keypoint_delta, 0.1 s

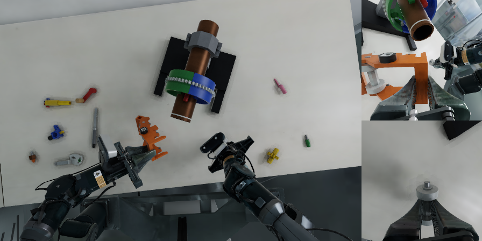R 157 647 -76, 12 96 25, 73 -26 64, 14. L -96 534 -77, 82 42 38, 57 -64 -52, 18. Camera 696, -1 100 2, 100 1 0

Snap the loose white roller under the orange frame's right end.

R493499506478490532459499512 L501505493495510499517487481
